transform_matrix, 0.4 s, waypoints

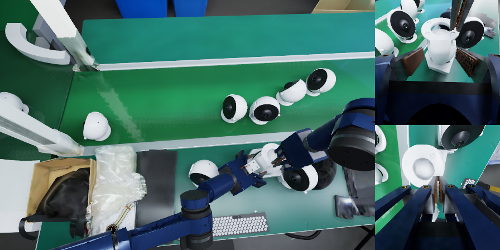R 489 -302 173, -3 2 -100, -96 -27 3, 3. L 492 -249 140, 33 -70 -63, -89 -45 3, 59. Camera 367 1 780, 40 -2 -92, -3 -100 1
right matrix: 0.267 -0.963 -0.033 0.489 -0.963 -0.268 0.020 -0.302 -0.028 0.026 -0.999 0.173; gripper: 0.003
left matrix: 0.305 -0.892 0.334 0.492 -0.551 -0.452 -0.702 -0.249 0.777 0.030 -0.629 0.140; gripper: 0.059

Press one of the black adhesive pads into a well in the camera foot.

right matrix: 0.267 -0.963 -0.033 0.489 -0.963 -0.267 0.020 -0.302 -0.028 0.026 -0.999 0.173; gripper: 0.001
left matrix: 0.303 -0.888 0.345 0.500 -0.550 -0.459 -0.698 -0.268 0.778 0.022 -0.627 0.120; gripper: 0.060
